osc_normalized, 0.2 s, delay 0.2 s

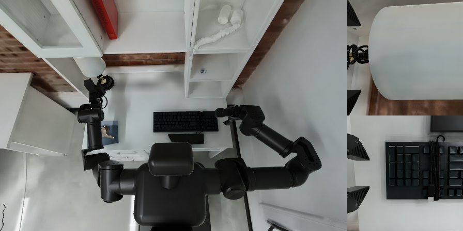R 377 -356 74, 15 7 -99, 99 -1 15, 48. L 684 484 128, 92 19 -34, 20 -98 -1, 104. Camera 1 -21 1154, 35 0 -94, -3 -100 -1

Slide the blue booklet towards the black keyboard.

[0.000, 0.000, 0.000, 0.000, 0.000, 0.000, 0.07, -0.026, -0.006, 0.005, 0.000, 0.000, 0.000, -0.93]
